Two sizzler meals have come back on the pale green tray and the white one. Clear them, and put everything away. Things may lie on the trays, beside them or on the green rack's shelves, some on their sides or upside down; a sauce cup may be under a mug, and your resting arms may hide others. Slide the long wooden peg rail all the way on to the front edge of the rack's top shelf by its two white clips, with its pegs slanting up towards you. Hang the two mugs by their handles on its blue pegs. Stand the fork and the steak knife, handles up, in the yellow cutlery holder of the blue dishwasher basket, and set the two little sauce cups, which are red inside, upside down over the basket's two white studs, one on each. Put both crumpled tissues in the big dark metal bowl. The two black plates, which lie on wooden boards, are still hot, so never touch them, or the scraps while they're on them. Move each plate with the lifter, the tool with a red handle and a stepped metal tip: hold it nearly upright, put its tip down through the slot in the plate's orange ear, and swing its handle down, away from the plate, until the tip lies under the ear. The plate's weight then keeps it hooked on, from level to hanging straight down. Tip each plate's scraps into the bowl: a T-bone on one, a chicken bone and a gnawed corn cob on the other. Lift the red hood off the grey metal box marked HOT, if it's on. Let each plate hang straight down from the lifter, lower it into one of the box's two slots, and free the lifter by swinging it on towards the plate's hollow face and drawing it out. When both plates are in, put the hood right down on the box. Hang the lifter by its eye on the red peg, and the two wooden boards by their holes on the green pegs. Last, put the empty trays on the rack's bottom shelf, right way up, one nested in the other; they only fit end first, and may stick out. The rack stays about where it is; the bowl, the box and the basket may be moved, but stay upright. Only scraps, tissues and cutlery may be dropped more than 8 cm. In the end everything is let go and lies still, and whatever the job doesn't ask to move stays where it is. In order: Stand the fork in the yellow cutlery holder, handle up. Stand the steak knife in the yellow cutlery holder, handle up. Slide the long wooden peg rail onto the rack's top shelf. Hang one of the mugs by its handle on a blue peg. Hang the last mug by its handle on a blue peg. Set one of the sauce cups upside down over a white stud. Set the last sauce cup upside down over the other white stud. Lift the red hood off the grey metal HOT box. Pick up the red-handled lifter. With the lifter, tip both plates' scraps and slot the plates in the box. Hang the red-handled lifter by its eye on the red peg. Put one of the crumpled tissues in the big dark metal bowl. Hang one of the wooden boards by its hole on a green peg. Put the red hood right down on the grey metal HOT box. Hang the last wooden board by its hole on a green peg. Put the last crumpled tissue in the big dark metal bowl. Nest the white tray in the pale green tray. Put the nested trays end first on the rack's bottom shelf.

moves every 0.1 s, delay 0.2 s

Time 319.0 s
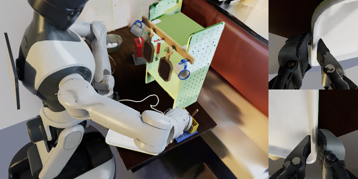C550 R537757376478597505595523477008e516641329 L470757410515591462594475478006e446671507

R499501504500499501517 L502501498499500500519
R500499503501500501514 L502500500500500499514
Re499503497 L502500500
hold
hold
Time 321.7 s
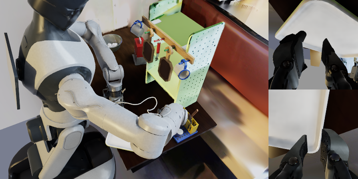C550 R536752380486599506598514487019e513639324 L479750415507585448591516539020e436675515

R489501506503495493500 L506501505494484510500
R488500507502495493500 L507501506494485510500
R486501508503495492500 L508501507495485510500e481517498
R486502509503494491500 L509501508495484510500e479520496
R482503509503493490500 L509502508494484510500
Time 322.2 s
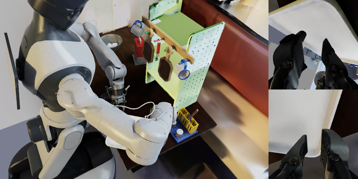C550 R532751382499600509600501495019e510639320 L482750417507581441573536558020e430679516

R482504510503492489500 L509503510495485510500
R477506509503492490500 L511502512496485510500e484516493
R477506509503492489500e497510497 L512502512496484511500e482519490
R475506509502491488500e499511499 L513503511495484511500
R474506509502490487500 L513503510495485511500
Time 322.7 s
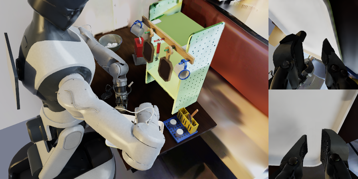C550 R526753388520597515597479508019e509641318 L487750422509577437546553571020e422687513

R472505509502489486500 L514512504496485510500e492517482
R470505506501488486500 L515519496497486509500e493523473
R470504504501488487500 L507513494497492506500
R471504502501488487500 L502504498499498502500
R472502497500487487500 Le492509490
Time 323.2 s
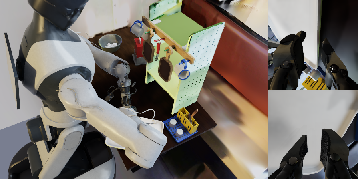C550 R516753392544586525584451523019e511646321 L493755424512574434518564575020e418694506

R473500494500486487500 Le490512486
R475495484500486489500e494509493 L500500497
R475492475499485490500e485501476 L500500499
R476493467498487491500
R474496467498487492500 Le492509487
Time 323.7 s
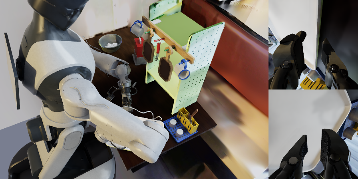C550 R505750391556572541560430540019e513652326 L494756424512574434516564575020e416698502

R482499476498491495500 Le490511485
R482503477497491496500 L501499497
R477502478498487495500e485499483
R477505477497490496500e485499483
R478506478497491497500 Le495505492
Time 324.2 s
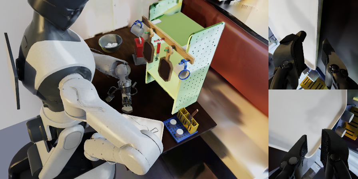C550 R494748379554565553539424552019e507651317 L494755424512574434516564575020e414700498

R476506481497489497500 Le494506491
R478507480497490498500
R483506485498493499500
R487509490498494499500e488502489
R489510494498494499500e488503490
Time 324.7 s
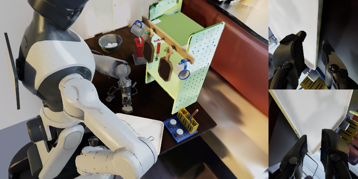C550 R483750371548564561524424560019e502652312 L494755424512574434516564575020e413701496

R493509495499496499500
R494507497500496499500
R494506498499496499500
R494506498499497499500 Le496502496
R495506499500497500500 Le496503496
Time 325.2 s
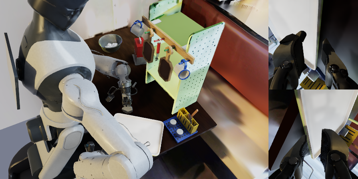C550 R479754369543564564517425563019e499653309 L494756424512574434516564575020e413701495

R495506498500497500500
R495505499500497500500
R497503499
hold
hold
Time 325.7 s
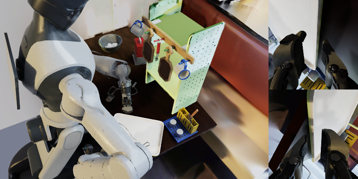C550 R477756368541564565514425565019e499656310 L494756424512574434516564575020e412702494

hold
R501504504 L500504497
R501506508500501500500 L501508494500501500500
R500506509 L501508493
R499506507 L501506494
R501506504 L501505495
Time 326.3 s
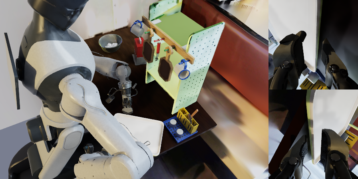C550 R477758370542563565514425564019e500658311 L494757423512574434517564575020e413702493

R503505504 L501505496
R503504504 L500505496
R502503503 L500504496
R501502502500501500493 L500502497500501500491
R500502501500501500493e496501497 L500502498500501500491
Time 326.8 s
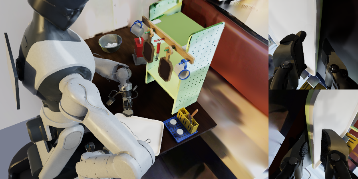C550 R478760372541564565514425564019e502661314 L495760421512574434517564575020e414703492

R499502501e496501496 L500502499500500499495
R500501501 L499501497
R500501501500500500487 L498501497500501500487
R500500501500500500487 L498501498500501501487
R501499503500499500492 L498499497499501500494
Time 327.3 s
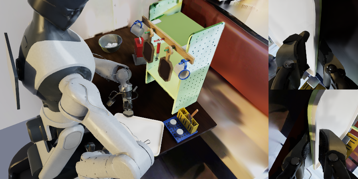C550 R478761373542564564515425565010e501662313 L495761421512574434517564575009e414703491

R501499503500499500492 L498498497499501500494
R501499502501500499492 L498499497499501500494
R501499502 L498499497
R501499503 L498499497
R501499503 L498499497
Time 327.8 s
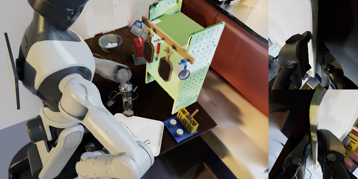C550 R478761372542564564515425565009e501662313 L495761421512574434518564575006e414703491

R501499503 L499499497
R501499503 L499499497
R501499503 L499499497
R502499503 L499499497
R502499503 L499499497
R501499502 L499499498
R501499502 L499499498
R501499502 L499499497
R501499503 L499499497
R501499503 L499499498
R501491502 L499491499
R501484501 L499484499
R502477501 L500477500499499500494
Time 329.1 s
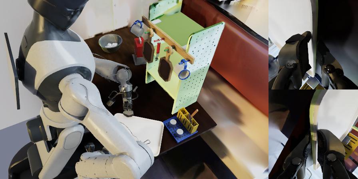C550 R478761372542564564515425565009e501662314 L495761421512574434518564575006e414703491

R503475502500499500492 L500474501
R507467506500496500492 L497466506500496499494
R511460510501495499492 L496459511500493498494
R516464516501488499492e559471560 L492465519499488498494
R516474521500482499492 L487476524499484499494
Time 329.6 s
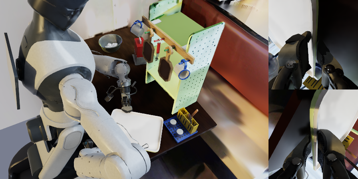C550 R478749373539564566513425565009e499648309 L493749422513575435514564576006e411702495

R516479524500481499492 L484481525500483500494
R517480525500481500492 L485481524500484500494
R518480526501481499492 L486481522500484499494
R518479526501481499492 L487480521500483499494
R517479527500482499492 L487480520499484499494
